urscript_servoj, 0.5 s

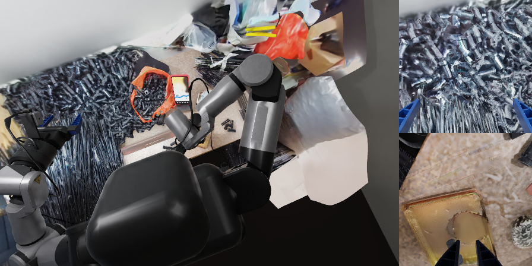R joints -97 -56 94 -139 103 -76 71, 228 -137 62, 6 -9 -99, 81 59 0, 17. L joints -2 61 24 -132 -116 -70 -101, 436 310 232, 77 -24 -59, -29 -96 0, 102. Camera 102 -119 875, 15 -5 -99, -35 -94 -1
servoj([-1.6981, -0.9726, 1.6386, -2.4327, 1.7979, -1.3349, 1.2467]) # right
rq_move(213) # right
servoj([-0.0347, 1.0669, 0.4270, -2.3101, -2.0305, -1.2245, -1.7702]) # left
rq_move(0) # left

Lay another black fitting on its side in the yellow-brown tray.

servoj([-1.7498, -0.6420, 1.5558, -2.1227, 1.6468, -1.2840, 1.7271]) # right
